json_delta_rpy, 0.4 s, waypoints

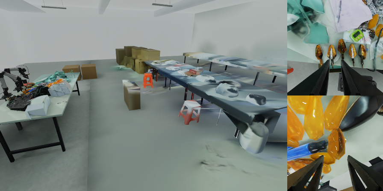R 243 -150 60, -1 1 -100, -69 -73 0, 57. L 158 375 176, 48 4 -88, 10 -99 1, 26. Camera 1726 -3287 1052, 27 88 -39, 95 -30 0

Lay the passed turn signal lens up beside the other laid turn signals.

{"right": {"position": {"x": -2.3, "y": -0.2, "z": -21.0}, "rotation": {"roll": 0.0, "pitch": 0.1, "yaw": -0.3}}, "left": {"position": {"x": 0.1, "y": 0.1, "z": 0.2}, "grip": 0.28}}
